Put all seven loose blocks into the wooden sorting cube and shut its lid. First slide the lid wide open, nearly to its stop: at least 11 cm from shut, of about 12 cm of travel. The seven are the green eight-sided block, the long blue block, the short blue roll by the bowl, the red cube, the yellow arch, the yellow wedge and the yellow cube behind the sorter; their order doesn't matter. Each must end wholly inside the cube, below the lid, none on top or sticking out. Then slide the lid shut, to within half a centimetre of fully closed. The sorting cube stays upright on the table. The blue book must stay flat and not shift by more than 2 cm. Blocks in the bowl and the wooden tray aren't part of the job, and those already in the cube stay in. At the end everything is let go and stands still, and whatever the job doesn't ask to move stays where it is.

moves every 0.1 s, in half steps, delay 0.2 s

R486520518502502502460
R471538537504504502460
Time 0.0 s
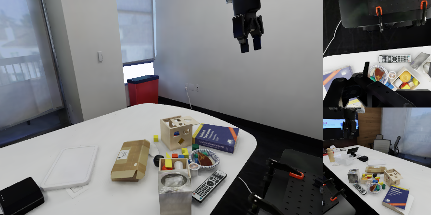C521 R572516404518597483428501431088e634441323

R459556555506508504460
R465550549504508504460
R463554551504510504460
R459554555506510506460
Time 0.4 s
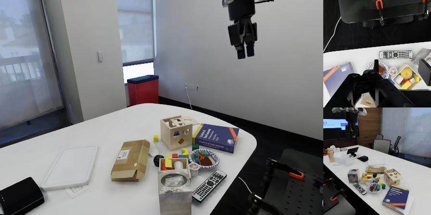C521 R568520408517597485427502431057e631441326

R453556561506512506460
R461544549504510506468
R459546551504510506478
R453548557506512506488
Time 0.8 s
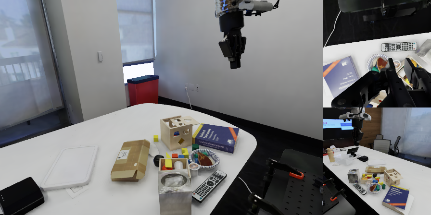C521 R563529415515598487425503433016e626440331

R449552565506512508500
R457540553504510506500
R457542557504512506500
R453544563506512506500
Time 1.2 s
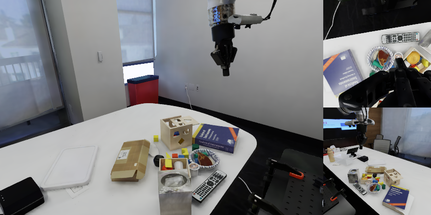C521 R558536422513599489423503436000e620439337

R446550569506512508500
R457542557504510506500
R457546559504510506500
R453548563506512506500
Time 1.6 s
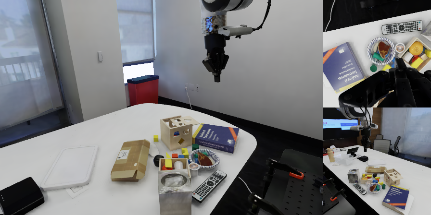C521 R552544429510599492421503438000e614440343

R448552569506512506500
R457542557506512506500
R455546561506512506500
R453548565506512506500
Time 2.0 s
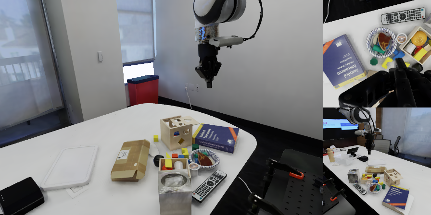C521 R547551436508599494419503441000e607442350

R448552571506512508500
R457542559504510506500
R457546561504510506500
R453548565506510506500
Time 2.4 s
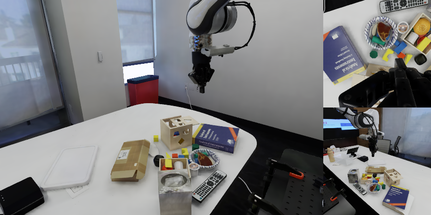C521 R541559443506600496417503444000e601445356

R448554573508512506500
R457544561506510506500
R455548563506510506500
R453550567506510506500
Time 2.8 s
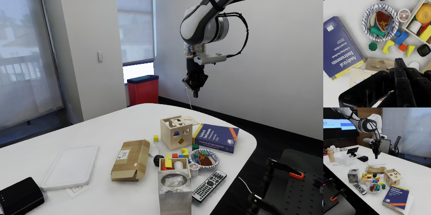C521 R535566451504600499415503447000e594449363

R446554573508512506500
R455544561506510506500
R453548561506510506500
R451552565506510508500
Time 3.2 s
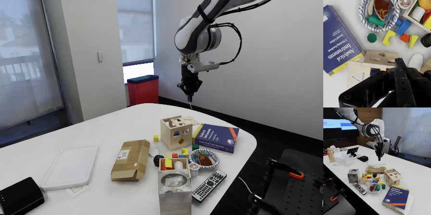C521 R530574458502600502414503450000e588454369

R446556573506512508500
R455546561506510506500
R453552563506510506500
R449556563506510506500
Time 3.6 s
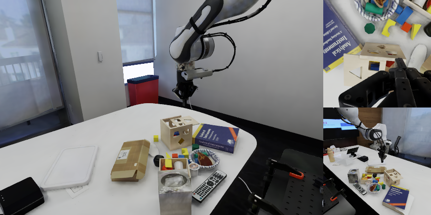C521 R525581465500600504412502453000e583460375

R444560569506510508500
R453552561504508508500
R453558563504508506500
R453562565504508506500
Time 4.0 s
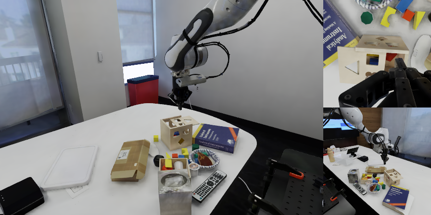C521 R519589472499600507411502455000e578468380

R451564567504506506500
R455558559504506508500
R459556555504506506500
R465548547502506506500
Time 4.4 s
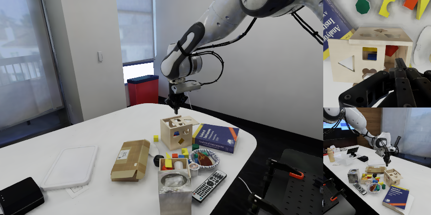C521 R515598479499600508410502457000e574477386

R467540543502504506500
R471534537502504506500
R475528531500504506500
R477522528500504506500
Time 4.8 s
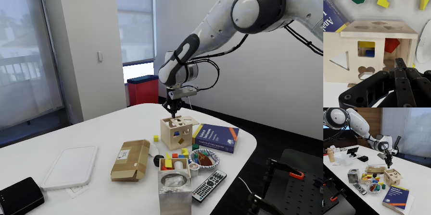C521 R512606484498600509410502457000e571486390

R479518524500504504500
R482516522
R482514520
R484514518
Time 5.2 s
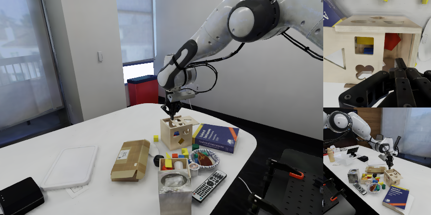C521 R510610487497599510409502458000e570491392

R488510514
R490506510
R492502508
R492498506
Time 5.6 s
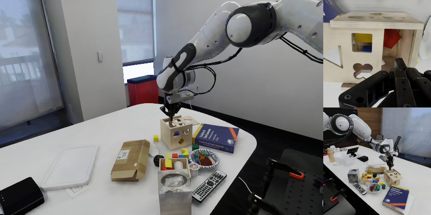C521 R509612488497599510409502458000e569494393

R492496504
R494496504
R494498504
R494498502
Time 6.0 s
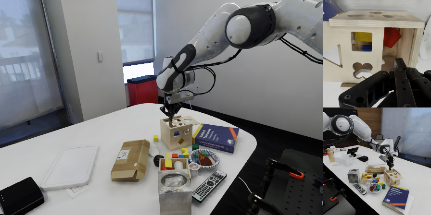C521 R509612489497599511409502458000e569494393

R494498502
R494498502
R494498502
R494498502
R496498502
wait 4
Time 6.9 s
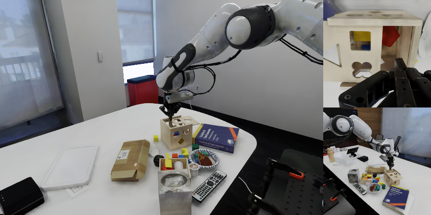C521 R508612489496599510409501459000e569495393

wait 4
R500524502
R498548504
R504566506
R508572508
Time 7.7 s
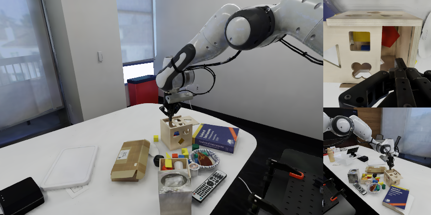C521 R508613489496600509409500459000e569496394

R526550517
R539526525506500504500
R549504533506498504500
R557494533504496504500
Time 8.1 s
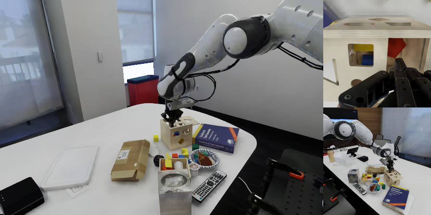C521 R511622489498600507408501460000e569501396

R559494529504496504500
R557492525504496502500
R548492517504494502500
R538492511504494502500
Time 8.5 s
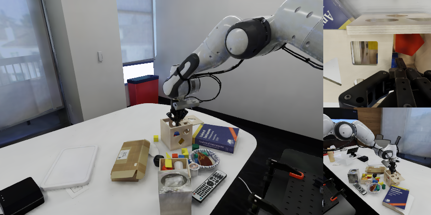C521 R519623494497600507408500461000e572502398

R532490507504494502500
R530490505504494502500
R524488501504494502500
R518488498504494502500
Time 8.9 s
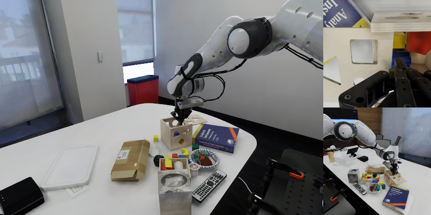C521 R524624497497600507408500461000e575502400

R508476486504496502500
R498464478504496502500
R493450470504496502500
R489440466504496500500
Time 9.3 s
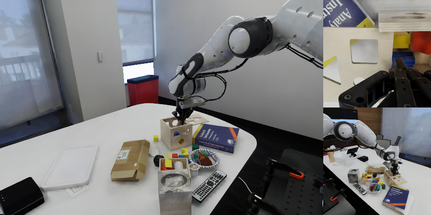C521 R525623498497600507408500461000e575501400

R483428462504496500500
R481422458
R491438464
R505458470
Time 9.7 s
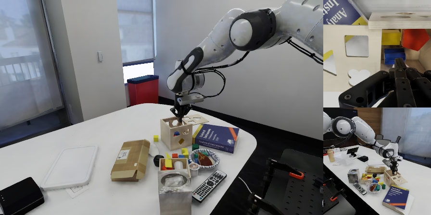C521 R522616495495600508408499460000e575496398

R517478476
R520490480
R520492482
R516492484
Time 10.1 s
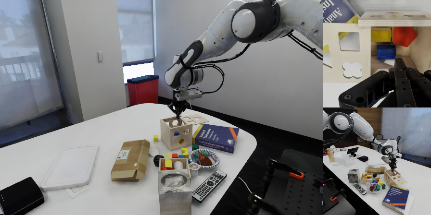C521 R519611493494599509409498459000e575491396

R514494486
R512496488
R512496488
R508496492
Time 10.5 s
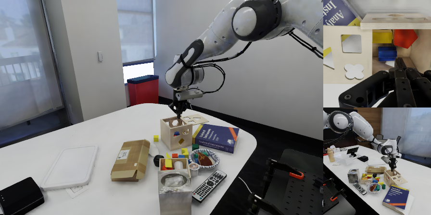C521 R520610492495600508408498460000e575490395

R506496494
R506498494
R506498496
R506498496
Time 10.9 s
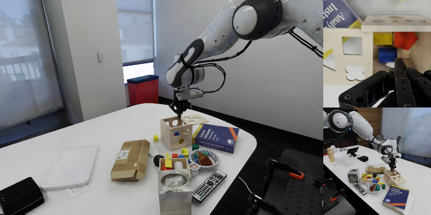C521 R520610492495600508408499460000e575489395

R506498496
R506498496
R506498496
R506498496
R506498496
R504498498
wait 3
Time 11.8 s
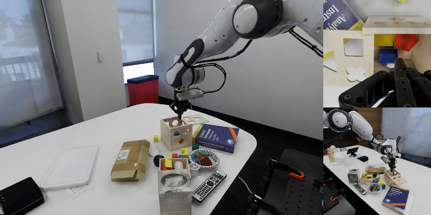C521 R521610491496600508409499460000e575489394

hold
hold
hold
hold
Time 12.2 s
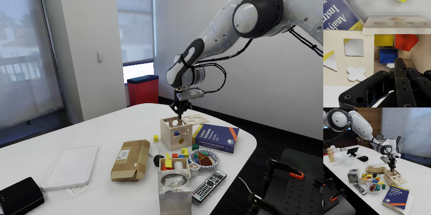C521 R521610491496600509409500459000e575488394

R518476478
R535452457500498500500
R553444435498492498540
R564444421496486498540
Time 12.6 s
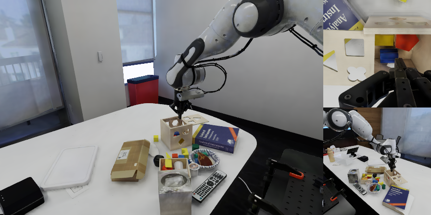C521 R522609491496599509409500459000e575486393

R553458433496486498540
R556480429494480496540
R560498427492476496532
R558508431492474496523
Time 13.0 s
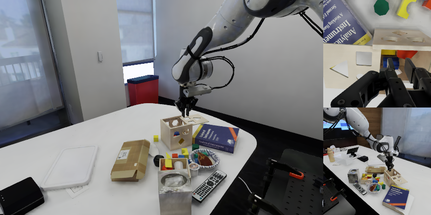C521 R529602482497600508410501456028e579476389

R551532439492474498513
R543548447492476498500
R533556457494478500500
R519570474496482502500
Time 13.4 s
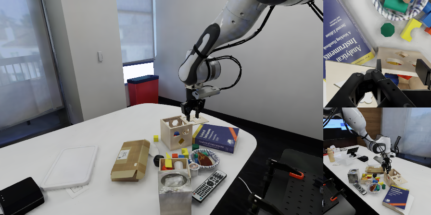C521 R538605472499600504415502447056e582470386

R504580492498488502500
R496584506498490502500
R490574514498492502500
R488566518498494504500
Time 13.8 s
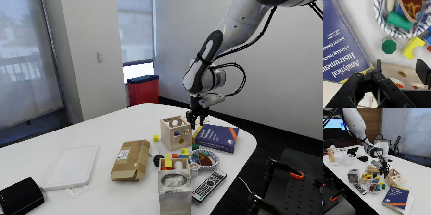C521 R542614466500600502419501442056e582471387

R485558524500494504500
R483552526
R483548524
R484542522
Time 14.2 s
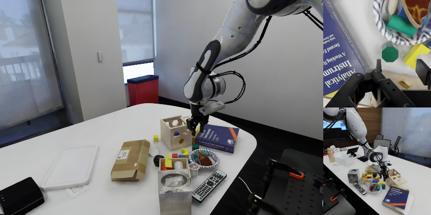C521 R543622466501600501420501441056e581476390

R484538522
R486534522
R486534522
R486534522
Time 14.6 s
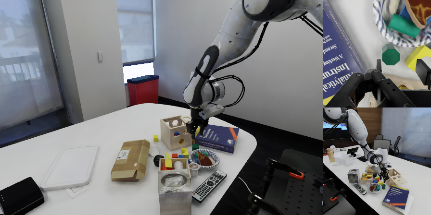C521 R543627466501600502420502440056e580479392

R486532522
R486526522
R486520520
R486516520
